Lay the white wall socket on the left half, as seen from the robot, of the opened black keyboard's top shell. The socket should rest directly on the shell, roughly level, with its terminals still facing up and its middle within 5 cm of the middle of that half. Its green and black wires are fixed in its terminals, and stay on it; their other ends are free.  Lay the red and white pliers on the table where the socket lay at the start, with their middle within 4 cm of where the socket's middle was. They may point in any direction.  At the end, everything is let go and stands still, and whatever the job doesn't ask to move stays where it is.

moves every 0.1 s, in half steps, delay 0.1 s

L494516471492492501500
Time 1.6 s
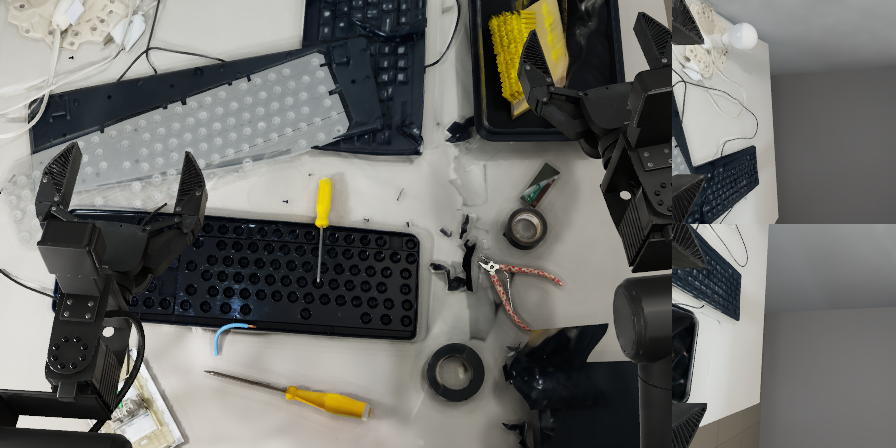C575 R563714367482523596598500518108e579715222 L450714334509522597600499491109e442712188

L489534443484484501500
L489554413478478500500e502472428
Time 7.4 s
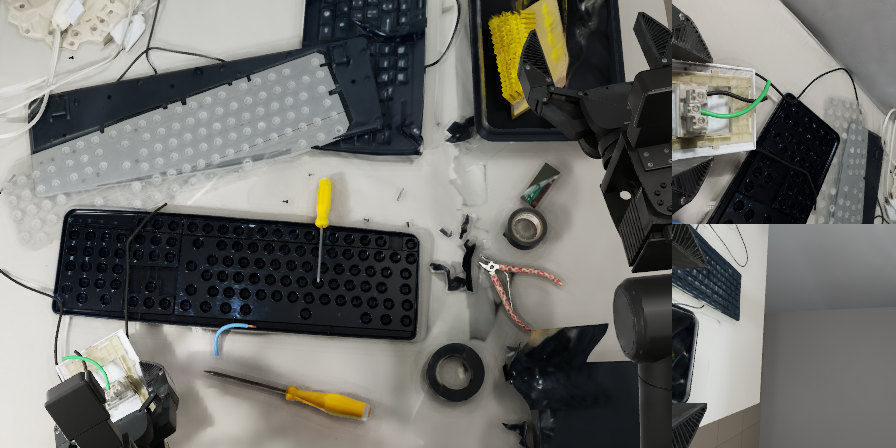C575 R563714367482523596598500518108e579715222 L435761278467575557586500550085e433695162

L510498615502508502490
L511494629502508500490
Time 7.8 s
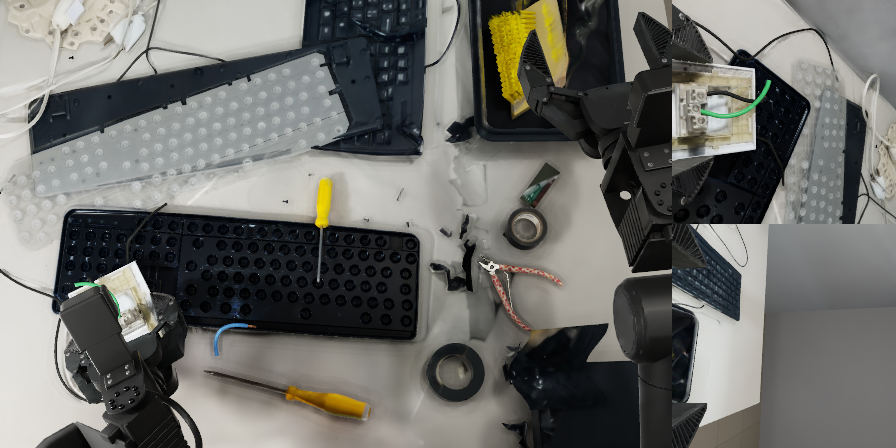C575 R563714367482523596598500518108e579715222 L437762299469575559589501546085e433707182

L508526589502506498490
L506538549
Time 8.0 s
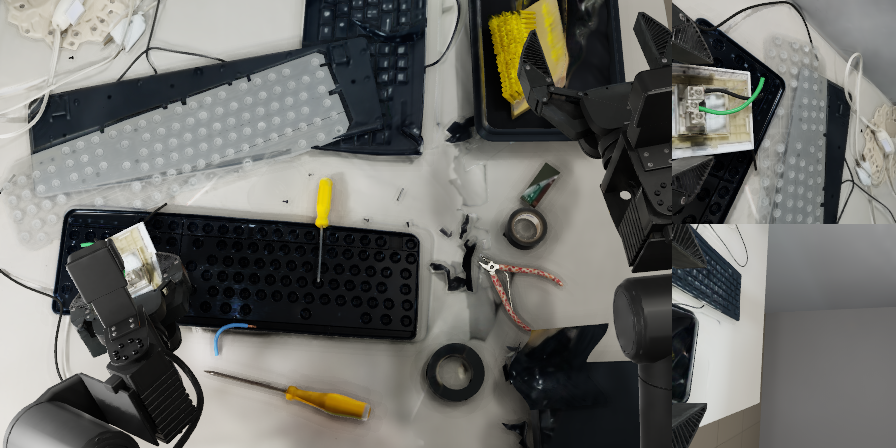C575 R563714367482523596598500518108e579715222 L438763310471574560590500543081e433711192

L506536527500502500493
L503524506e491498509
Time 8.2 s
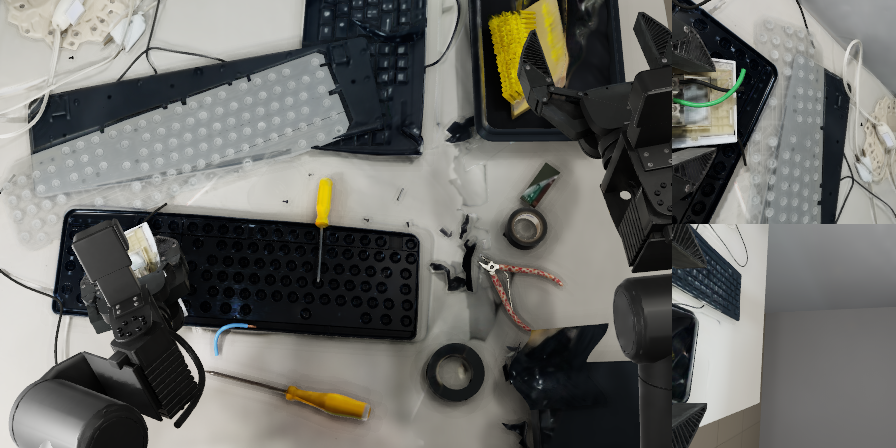C575 R563714367482523596598500518108e579715222 L438766315471574561590500543072e433712196

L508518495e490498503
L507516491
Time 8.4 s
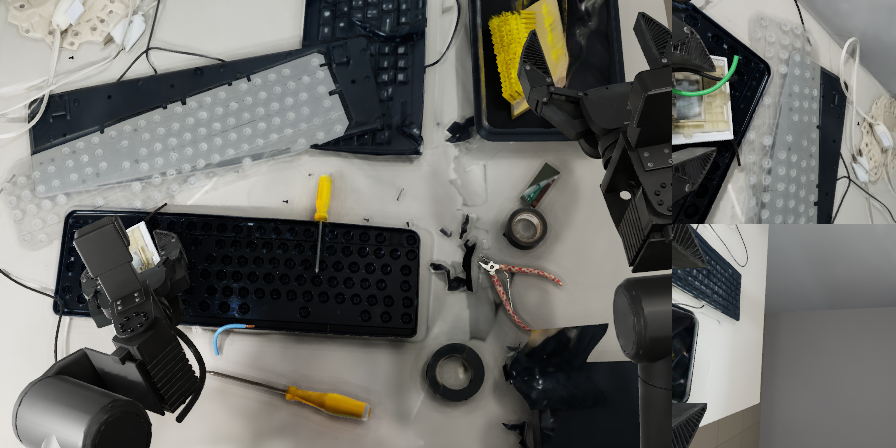C575 R563714367482523596598500518108e579715222 L437766316471573562590500543071e433712197

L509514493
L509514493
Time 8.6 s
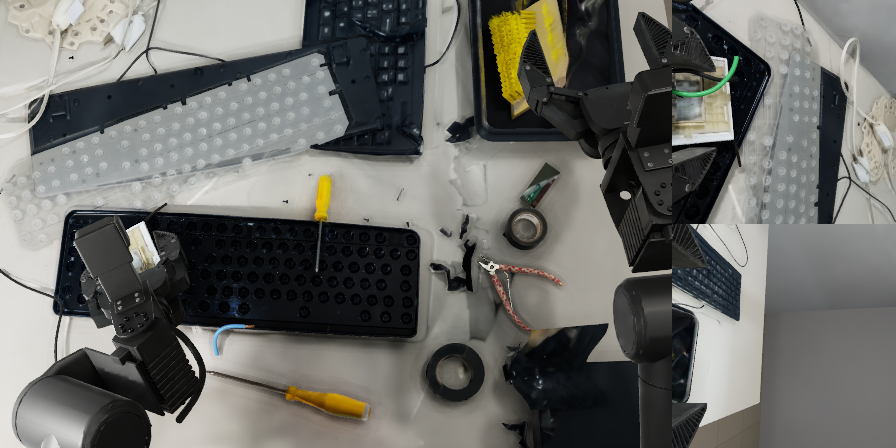C575 R563714367482523596598500518108e579715222 L437766316471573562590500543071e432712197

L509514493
L509514491
L507514491
L507514491
L509514491
L509514491
L507514491
L507514493
L507514491
L507514491
L507514491
L507514491
L507514491
R496516474490490497478 L504490494
R492532447480482496478 L502468498
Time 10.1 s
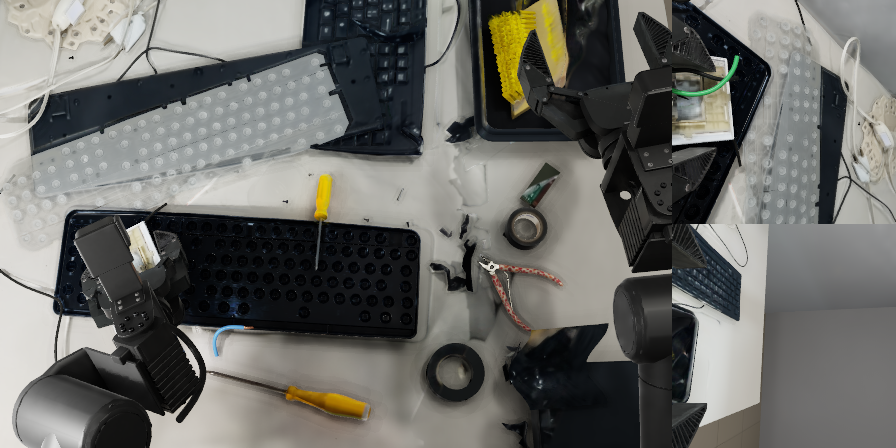C575 R562715366481525595598500520107e580715222 L438766316471573561590500543071e432712198

R495548421471476491481 L503434490498500500535
R492558405467470487491e599474472 L504408482502500500535
